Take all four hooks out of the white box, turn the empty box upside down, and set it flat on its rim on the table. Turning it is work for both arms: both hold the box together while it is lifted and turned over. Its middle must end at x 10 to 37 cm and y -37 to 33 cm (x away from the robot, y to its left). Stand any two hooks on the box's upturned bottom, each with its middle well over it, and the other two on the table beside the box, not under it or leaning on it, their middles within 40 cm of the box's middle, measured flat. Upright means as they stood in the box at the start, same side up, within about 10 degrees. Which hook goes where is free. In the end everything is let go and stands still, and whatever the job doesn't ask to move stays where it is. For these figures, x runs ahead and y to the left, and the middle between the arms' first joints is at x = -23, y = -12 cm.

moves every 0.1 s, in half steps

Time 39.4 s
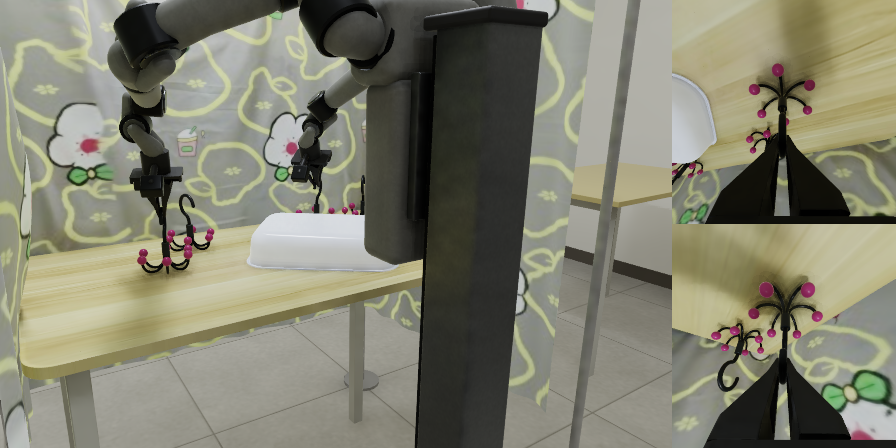C515 R485565619514590541405500532008e533473545 L404564526497599517402501480008e431479454

R497498498500498500492 L498504499500500500492
R497498498500498500492 L498504499500500500493
R498500499500500500493 L498504496499500502493
R500480500 L499482497
R500458500 L498462499
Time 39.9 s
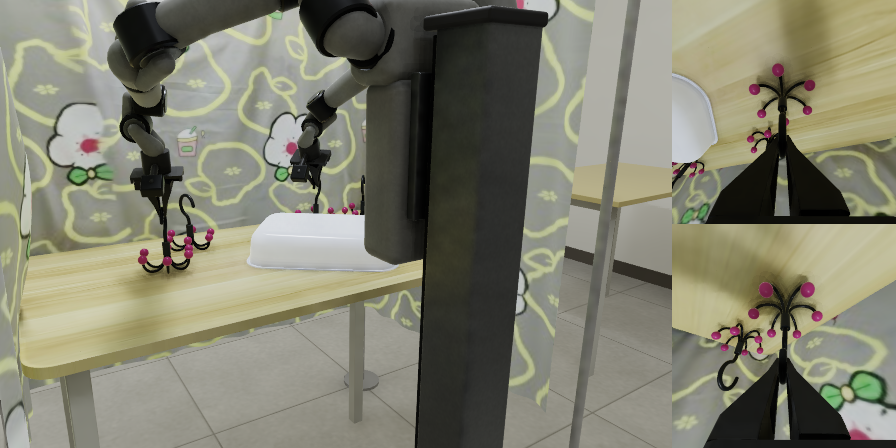C515 R484564619514590541405501531008e533472545 L404564526498599517402501480008e431479453

R498424503 L496428500
R505404510 L493406500
R507402511 L493402500
R505406508 L491408499
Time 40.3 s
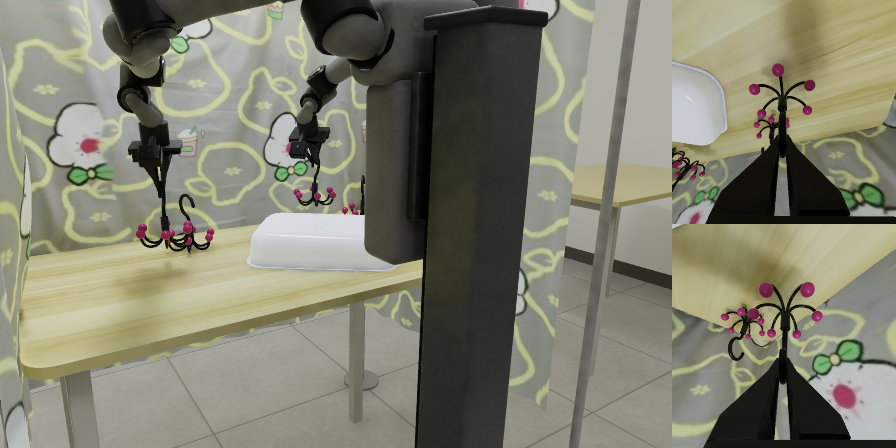C515 R483549619514590542405500531008e537462545 L405550526498599516402501480008e431471452

R503426502 L494424499
R503440502 L497436498
R502468501 L502462501
R502486501 L503482499
